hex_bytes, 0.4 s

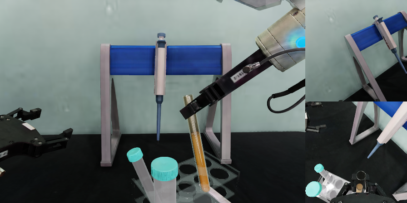R 67 107 315, -61 68 41, 56 1 83, 18. L -186 141 324, 33 7 94, 86 38 -33, 69. Camera 275, 0 29 96, 100 0 0

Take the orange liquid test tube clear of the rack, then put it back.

8068057FB80080080071F800800800800800800000
